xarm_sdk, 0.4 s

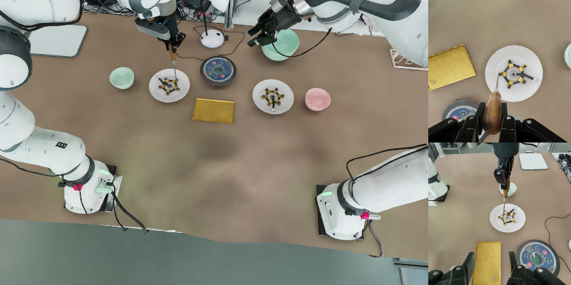R 452 -86 419, -2 71 -71, 100 2 0, 49. L 480 217 311, 0 1 -100, 33 94 1, 24. Camera -230 -12 1044, 40 3 -92, 9 -100 1
right.set_servo_cartesian([452.2, -85.9, 418.5, -179.6, -45.1, 90.9])
right.set_gripper_position(471)
left.set_servo_cartesian([480.1, 217.1, 311.2, 179.3, -0.1, 160.8])
left.set_gripper_position(230)

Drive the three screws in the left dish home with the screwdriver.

right.set_servo_cartesian([452.2, -85.8, 418.5, -179.7, -45.1, 90.8])
right.set_gripper_position(468)
left.set_servo_cartesian([457.0, 222.0, 321.1, 179.6, 2.3, 171.3])
left.set_gripper_position(0)
